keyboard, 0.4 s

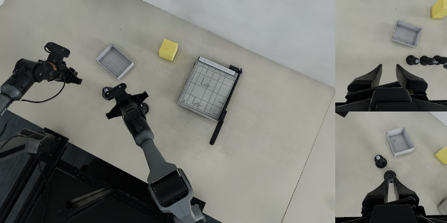R -164 1001 242, -28 83 48, 86 0 51, 11. L -362 956 335, 15 94 30, 90 -1 -44, 34. Camera 1101, 0 98 19, 100 0 0

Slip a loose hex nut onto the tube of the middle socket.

R> a4 f3 w1 x11
